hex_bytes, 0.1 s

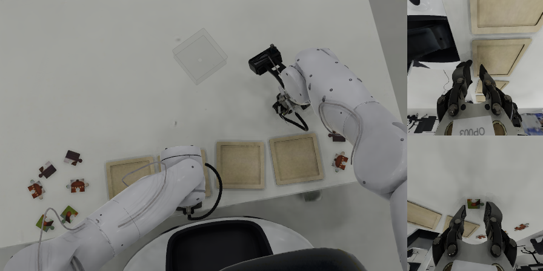R 197 1373 418, -6 100 6, 83 2 56, 42. L -37 1366 206, 0 100 0, -14 0 99, 15. Camera 1392, 0 97 24, 100 0 0

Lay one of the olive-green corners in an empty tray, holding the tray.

8057FE815800800800A1D800800800800800800DB0
